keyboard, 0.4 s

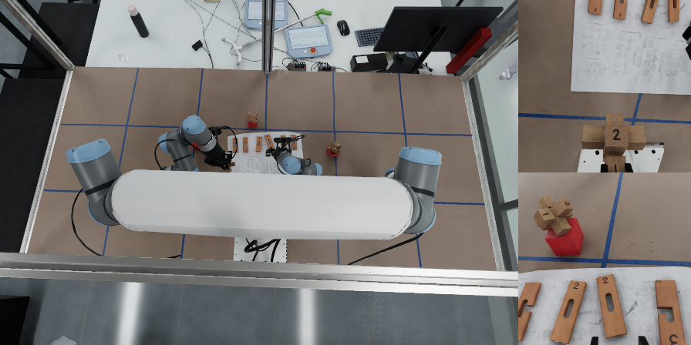R 74 1561 630, -20 79 58, 98 16 12, 39. L -163 1353 462, 31 92 -23, 95 -29 13, 18. Camera 1635, -1 95 30, 100 1 0

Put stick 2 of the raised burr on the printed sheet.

R> a77 r63 s57 k3 q15 j17 x1 L> x18
